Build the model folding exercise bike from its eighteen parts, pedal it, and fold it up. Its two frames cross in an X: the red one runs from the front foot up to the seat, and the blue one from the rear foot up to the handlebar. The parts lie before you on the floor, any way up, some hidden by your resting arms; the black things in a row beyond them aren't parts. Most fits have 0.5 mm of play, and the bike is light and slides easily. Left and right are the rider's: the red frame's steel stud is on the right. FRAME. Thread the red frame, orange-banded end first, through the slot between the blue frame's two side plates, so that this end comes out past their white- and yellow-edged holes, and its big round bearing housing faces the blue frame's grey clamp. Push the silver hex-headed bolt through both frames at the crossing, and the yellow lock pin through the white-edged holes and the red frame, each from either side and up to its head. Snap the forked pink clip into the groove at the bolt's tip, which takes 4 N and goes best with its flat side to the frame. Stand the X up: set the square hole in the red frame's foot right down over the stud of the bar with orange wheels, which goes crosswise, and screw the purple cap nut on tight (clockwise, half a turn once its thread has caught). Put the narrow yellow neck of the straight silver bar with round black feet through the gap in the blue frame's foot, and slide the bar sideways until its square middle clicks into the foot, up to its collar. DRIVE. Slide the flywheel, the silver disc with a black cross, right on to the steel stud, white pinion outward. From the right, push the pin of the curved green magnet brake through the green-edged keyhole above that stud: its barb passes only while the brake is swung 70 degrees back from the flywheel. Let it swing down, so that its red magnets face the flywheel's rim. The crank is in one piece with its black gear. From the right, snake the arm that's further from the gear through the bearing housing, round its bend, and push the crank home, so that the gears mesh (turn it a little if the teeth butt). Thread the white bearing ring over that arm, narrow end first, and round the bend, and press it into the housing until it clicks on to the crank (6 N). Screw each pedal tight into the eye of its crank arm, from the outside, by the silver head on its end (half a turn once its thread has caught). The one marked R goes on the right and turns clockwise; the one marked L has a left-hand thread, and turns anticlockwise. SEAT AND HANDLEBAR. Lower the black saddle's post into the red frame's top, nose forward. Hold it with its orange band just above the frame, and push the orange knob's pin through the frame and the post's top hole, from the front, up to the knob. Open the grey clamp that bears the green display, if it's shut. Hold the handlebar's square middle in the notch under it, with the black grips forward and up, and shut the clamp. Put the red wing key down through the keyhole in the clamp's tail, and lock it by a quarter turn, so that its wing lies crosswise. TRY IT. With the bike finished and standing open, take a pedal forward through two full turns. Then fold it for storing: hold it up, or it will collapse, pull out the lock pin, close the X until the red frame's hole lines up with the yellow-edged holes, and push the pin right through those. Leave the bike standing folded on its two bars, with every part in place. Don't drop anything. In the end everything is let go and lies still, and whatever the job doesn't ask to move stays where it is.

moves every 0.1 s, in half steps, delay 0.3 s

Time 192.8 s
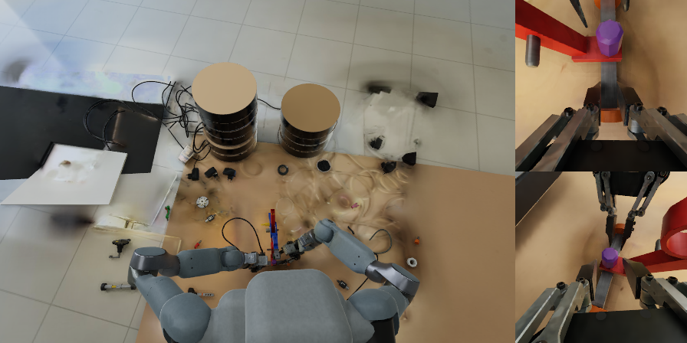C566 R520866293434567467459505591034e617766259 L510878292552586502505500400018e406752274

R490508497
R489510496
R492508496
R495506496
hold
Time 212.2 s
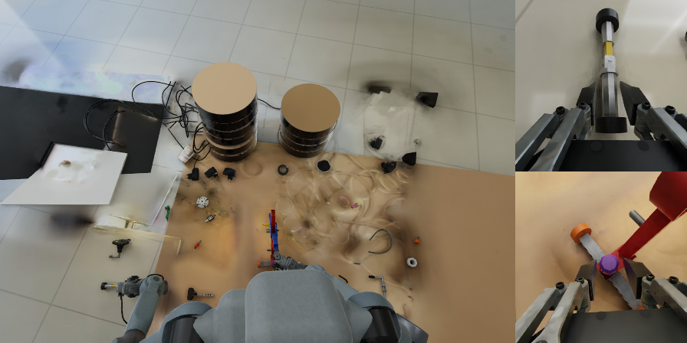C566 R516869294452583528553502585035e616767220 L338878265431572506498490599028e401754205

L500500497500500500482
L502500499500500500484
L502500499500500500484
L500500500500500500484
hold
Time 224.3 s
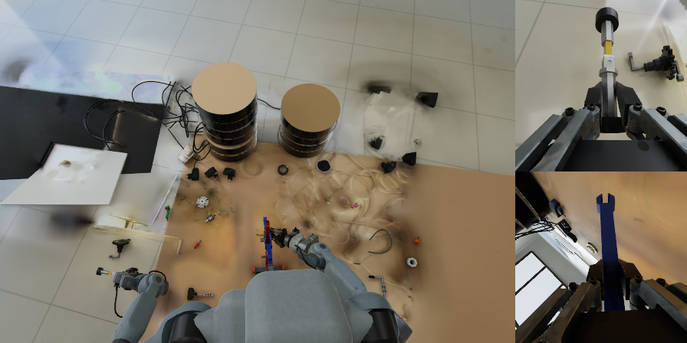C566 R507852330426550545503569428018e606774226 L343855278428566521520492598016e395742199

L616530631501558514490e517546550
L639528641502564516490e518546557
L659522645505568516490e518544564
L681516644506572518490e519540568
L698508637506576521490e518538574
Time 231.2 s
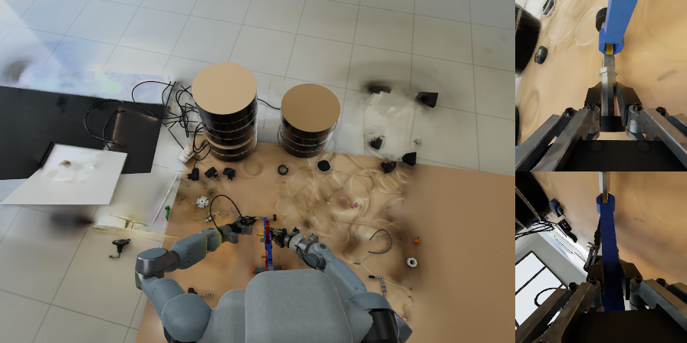C566 R507852329426550545503569428018e606774226 L498873348566559547503560420016e410757272

L500498497
hold
hold
hold
hold
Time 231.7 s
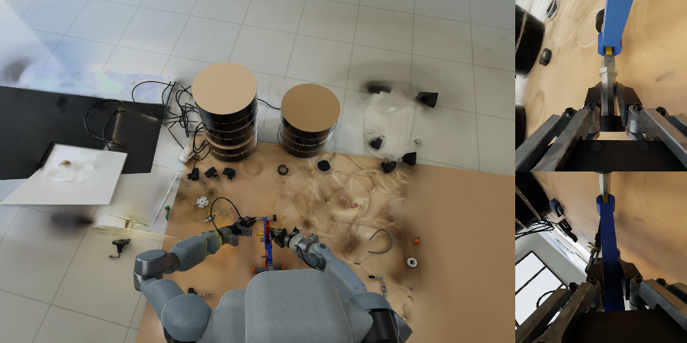C566 R507852330426550545503569428018e606774226 L498872347566557549504563422016e409757271

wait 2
L501504502499500498490
L500508507498502497490
L499508508
L497510510496500498490
L498512511495502496490
L497510512
L497506510
L498502507
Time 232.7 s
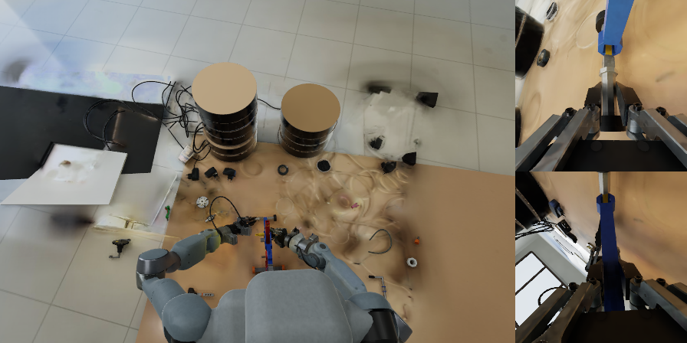C566 R507852329426551545503569428018e606774226 L498873348568556547504561421016e411758272

L498500504
L498500504
L498500504
L498500504
L498502504
L496502505
L496502505
L498500504
L498500504
L498500504
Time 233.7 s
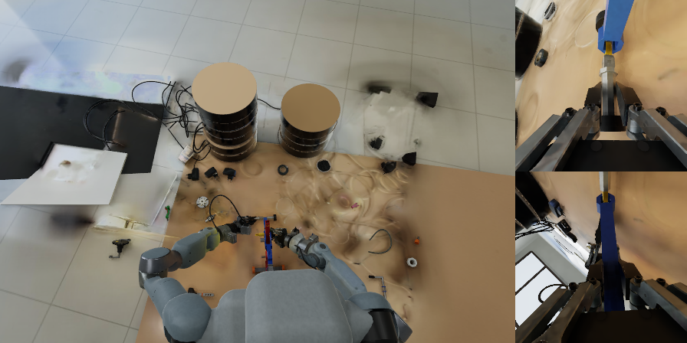C566 R507852329426550545503569428018e606774226 L498874349569556546504560420016e412758273

L498500504
L498502504483498500490
L500502503467498500490
L500494513463500498490
L497494512462500499490
L496498511463500500490
L498498511463498500490
L498498511480498500490
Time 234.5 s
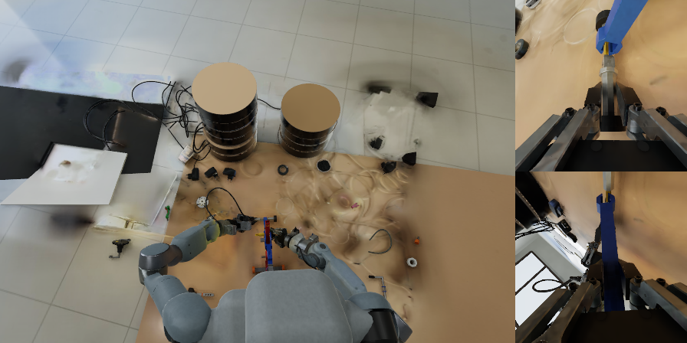C566 R507852329426550545503569428018e606774226 L499875347570565531504539408016e413756276

L496496511
L497496500
L498496497
L498500497
L498504497
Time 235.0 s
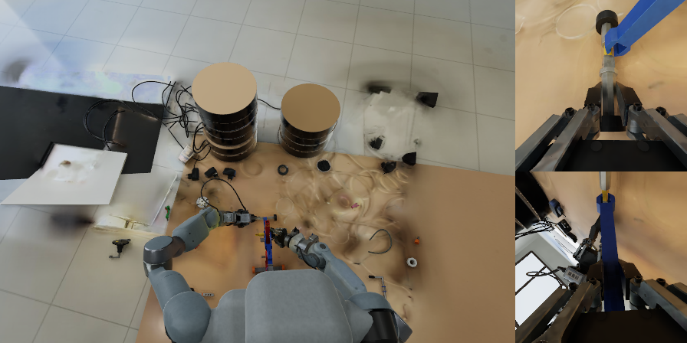C566 R507852329426550545503569428018e606774226 L499874348570569518505520402016e416755281

L498504497506500501490
L498506494511500502490
L497504492518500501490
L499502496524500502490
L501502494524500502490
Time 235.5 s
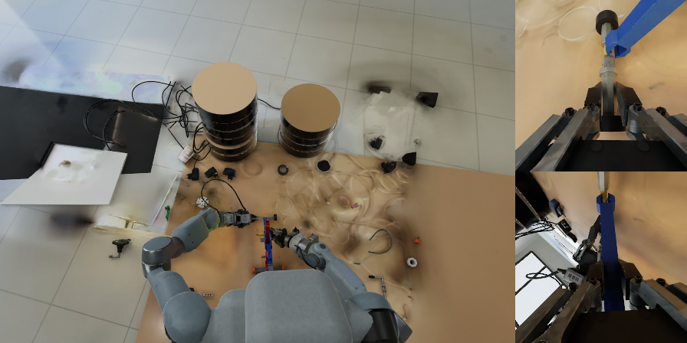C566 R507852329426550545503569428018e606774226 L499874348570568520505524403016e415755280

L501500494526500501490
L498500494527498502490
L498502494526498501490
L500502493524500502490
L498500491524500502490
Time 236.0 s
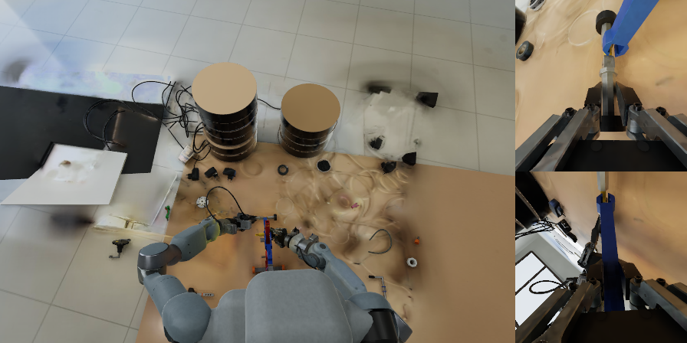C566 R507852329426550545503569428018e606774226 L499873349569562536504547412016e412756275

L500498490511500502490
L500498487497500500490
L501496492493502500490
L502494493493502500490
L502496496
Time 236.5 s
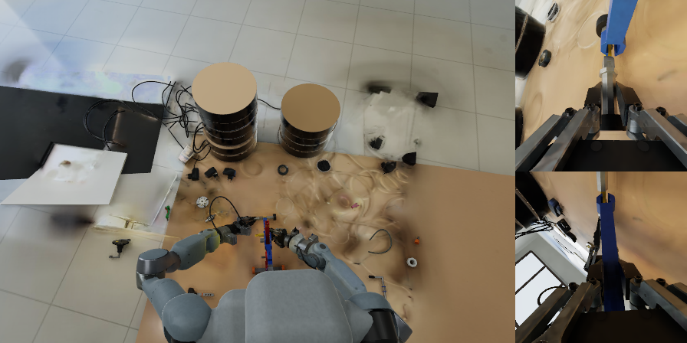C566 R507852329426550545503569427018e607774226 L498872348568556547504561421016e411757272

hold
hold
hold
L499504506499502496490
L499508508501504492490
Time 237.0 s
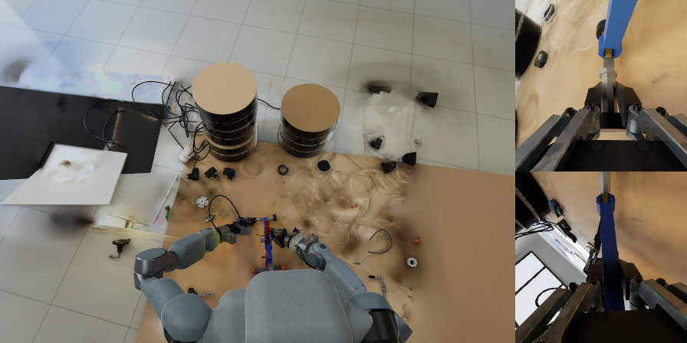C566 R507852329426551545503569427018e607774226 L498872346569557544503559419016e410756272

L497512510501502494490
L496514508501504494490
L497514510501506492490
L496512508502502496490
L495510506
L496506501
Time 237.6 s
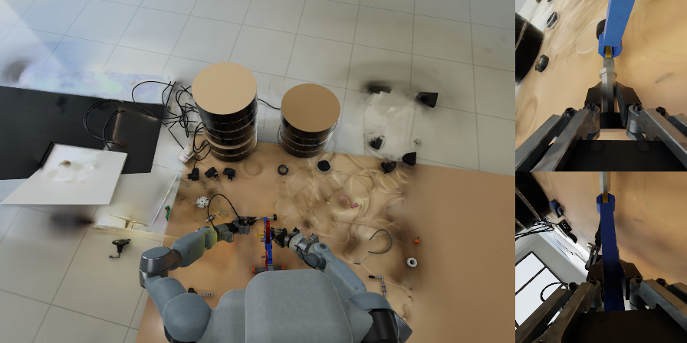C566 R507852330426550545503569428018e607774226 L499873348575552542504559419016e413758273

hold
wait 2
L500500503517502500490
L500500503532504499490
L499506496534502499490
L496510495536502501490
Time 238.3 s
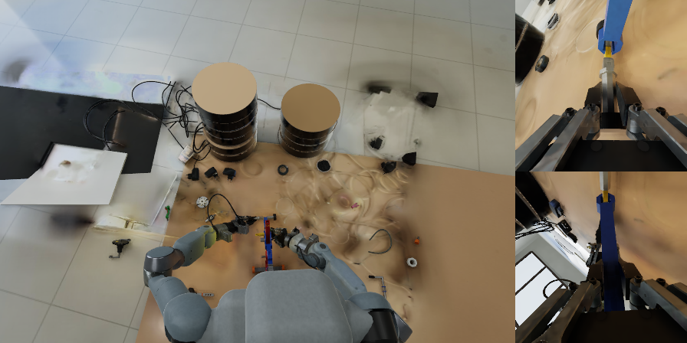C566 R507852330426550545503569428018e607774226 L498873349576550543504561421016e416761273

L496508498537502502490
L494510499535502504490
L493508498520500503490
L494508495
L496500495
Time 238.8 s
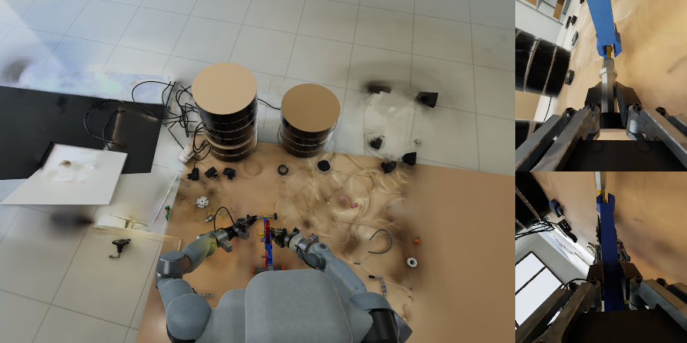C566 R507852329426550545503569428018e607774226 L499872350578532554503584446016e424767271

L496498495
L498496497
L500496500
L501496504493500500490
L499496506487500500490
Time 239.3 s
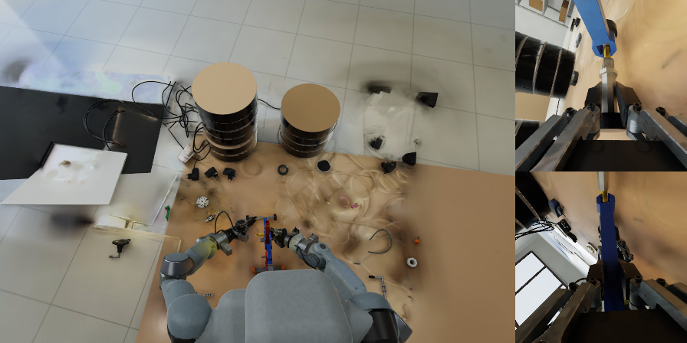C566 R507852329426550545503569428018e607774226 L499873348577530556502587451016e426768270

L499490508482500499490
L501494504476500498490
L502492503473500498490
L502494503473500498490e477474520
L500492503473500498490e481474522
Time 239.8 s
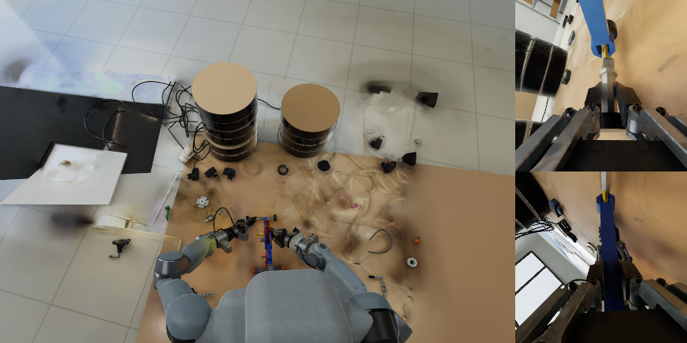C566 R507852329426550545503569428018e607774226 L499873348577537552502580440016e422765271

L500494500474500499490
L500494500474500499490
L499494498473500498490
L499490498489502498490
L500490497504502499490
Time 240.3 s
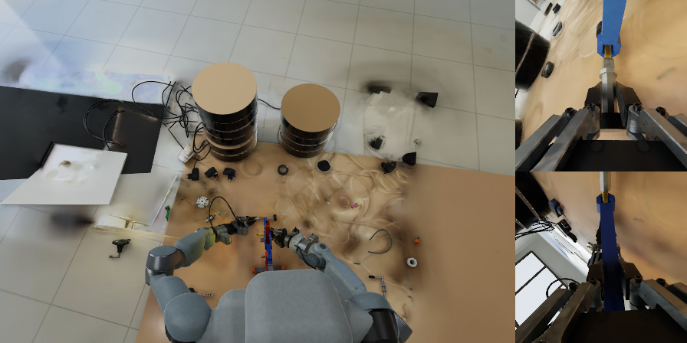C566 R507852329426550545503569428018e607774226 L498873348577548542504562422016e417760275

L501492494507500500490
L501494494506498501490
L500496497
hold
hold
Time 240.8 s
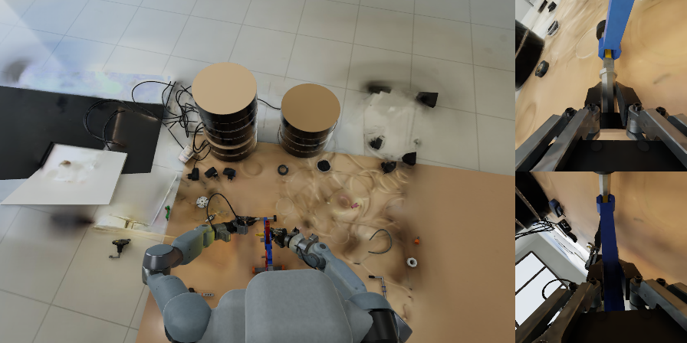C566 R507852329426550545503569428018e607774226 L498872347578549539503558419016e415758275

hold
L499496496
L500494493500500497490
L498492491
L498492491
L504494495
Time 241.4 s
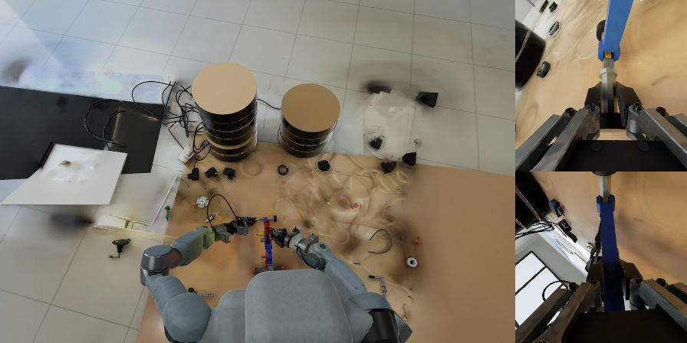C566 R507852329426550545503569428018e607774226 L499871346578549539504559419016e413758275

L512498499
L513500500
L516502501
L517500500
L517498500499502498490
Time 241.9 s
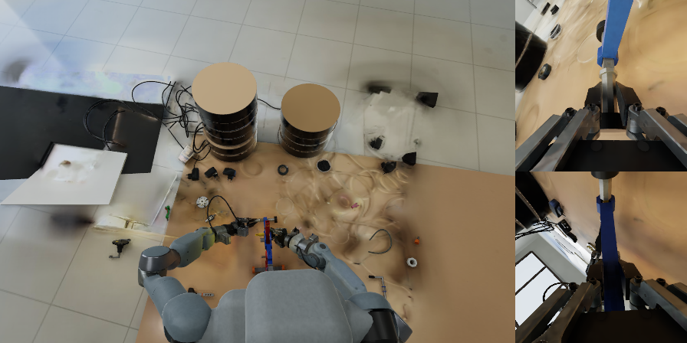C566 R507852329426550545503569428018e607774226 L499870345578548540504559419016e412757274

L517496500
L522494499
R496496498501498502490 L523494498500502497490
R489494496 L522492496
R492496499 L518494497
